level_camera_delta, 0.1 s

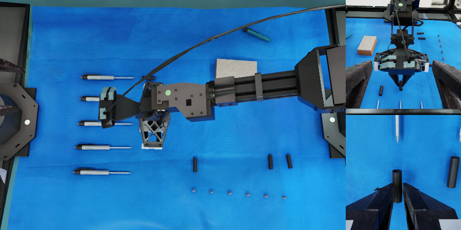R -53 743 162, -17 99 1, 0 0 100, 8. L -266 479 163, 100 6 -2, -2 -4 -100, 63. Camera 769, 1 97 24, 100 -1 0

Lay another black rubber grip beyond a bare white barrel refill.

R494512501499500501492 L500500500500500500500
